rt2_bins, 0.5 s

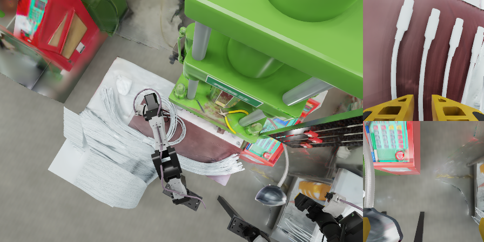R 275 -243 305, 46 1 -89, 0 -100 -2, 94. L 328 565 34, 11 30 -95, 93 30 20, 14. Camera 201 313 1107, 15 8 -99, 47 -88 0

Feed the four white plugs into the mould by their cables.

0 128 128 128 128 128 128 0 128 128 127 128 128 127 220
